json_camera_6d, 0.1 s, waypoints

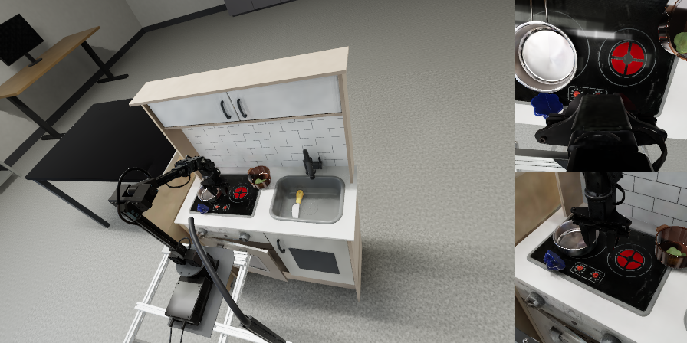R -134 70 958, 32 62 72, 94 -10 -33, 34. Camera 766, -32 -62 -72
{"arm": {"position": [-0.134, 0.070, 0.958], "rotation": [0.137, -0.779, 0.612, 0.938, -0.096, -0.332], "gripper": 0.034}}

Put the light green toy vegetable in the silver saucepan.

{"arm": {"position": [-0.095, 0.047, 0.962], "rotation": [0.198, -0.729, 0.655, 0.933, -0.066, -0.355], "gripper": 0.034}}
